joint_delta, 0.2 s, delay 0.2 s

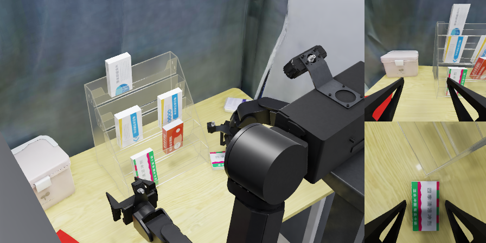R joints -22 18 27 -69 -19 40 59, 438 -135 47, 19 31 -93, 84 -54 0, 83. L joints -10 -18 -6 92 18 3 10, 420 274 177, 100 -4 0, -4 -100 2, 89. Camera -417 740 1270, 58 -47 -67, -63 -78 0

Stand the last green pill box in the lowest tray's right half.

R486479526568547495447501 L500500500500500500500502
